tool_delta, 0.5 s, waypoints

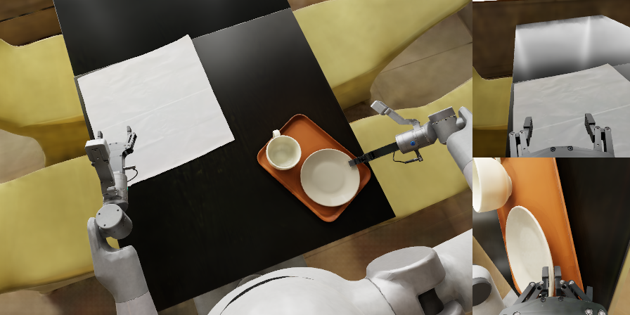R 356 973 267, -75 63 -20, 55 77 33, 7. L -328 847 311, -20 26 95, 98 2 20, 70. Camera 1009, 0 96 28, 100 0 0

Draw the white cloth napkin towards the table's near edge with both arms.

R499508493498499501512
